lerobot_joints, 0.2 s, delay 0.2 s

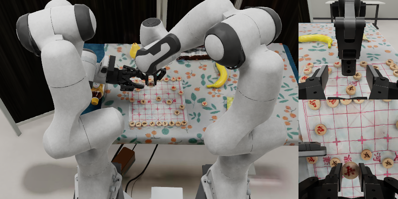R joints 10 10 26 -136 -6 144 -4, 408 51 119, 0 0 -100, -1 -100 0, 22. L joints 26 22 -15 -140 -72 104 115, 411 96 122, -1 -97 -24, -100 1 0, 52. Camera -521 33 1162, 62 2 -78, 2 -100 0
{"right_j1.pos": 9.9, "right_j2.pos": 9.6, "right_j3.pos": 26.2, "right_j4.pos": -135.7, "right_j5.pos": -6.4, "right_j6.pos": 143.9, "right_j7.pos": -3.8, "right_grip.pos": 26, "left_j1.pos": 25.9, "left_j2.pos": 21.9, "left_j3.pos": -15.2, "left_j4.pos": -140.5, "left_j5.pos": -72.1, "left_j6.pos": 104.0, "left_j7.pos": 115.1, "left_grip.pos": 61}

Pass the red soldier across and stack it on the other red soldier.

{"right_j1.pos": 9.9, "right_j2.pos": 9.6, "right_j3.pos": 26.2, "right_j4.pos": -135.7, "right_j5.pos": -6.4, "right_j6.pos": 143.9, "right_j7.pos": -3.8, "right_grip.pos": 0, "left_j1.pos": 23.4, "left_j2.pos": 22.5, "left_j3.pos": -16.9, "left_j4.pos": -141.3, "left_j5.pos": -75.5, "left_j6.pos": 106.7, "left_j7.pos": 116.2, "left_grip.pos": 61}
